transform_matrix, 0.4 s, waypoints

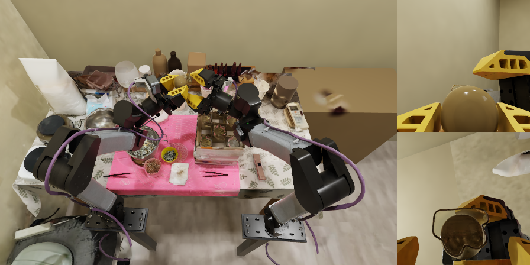R 335 24 330, 41 90 15, -19 25 -95, 71. L 336 57 336, 49 -77 40, -85 -53 1, 42. Camera -171 -28 840, 55 3 -84, 5 -100 0
right matrix: 0.891 -0.190 0.413 0.335 -0.364 0.250 0.898 0.024 -0.273 -0.950 0.153 0.330; gripper: 0.071
left matrix: -0.209 -0.847 0.489 0.336 0.342 -0.531 -0.775 0.057 0.916 0.005 0.401 0.336; gripper: 0.042

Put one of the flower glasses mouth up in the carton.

right matrix: 0.893 -0.177 0.413 0.346 -0.365 0.248 0.897 0.033 -0.261 -0.952 0.157 0.331; gripper: 0.070
left matrix: -0.209 -0.847 0.489 0.336 0.342 -0.531 -0.775 0.057 0.916 0.006 0.401 0.336; gripper: 0.000
